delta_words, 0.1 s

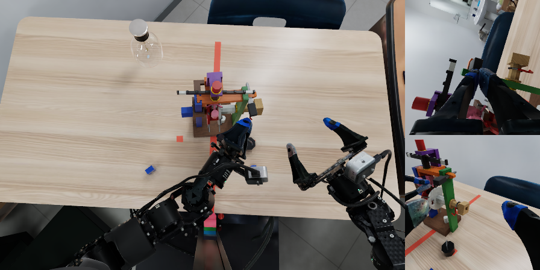R 224 532 121, -54 0 84, 84 1 54, 92. L 101 548 151, 55 2 84, 25 95 -18, 0. Camera 762, 0 98 22, 100 0 0

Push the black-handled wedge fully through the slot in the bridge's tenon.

R right 0 open 1 L right 1 up 2 near 7 tipaway 0
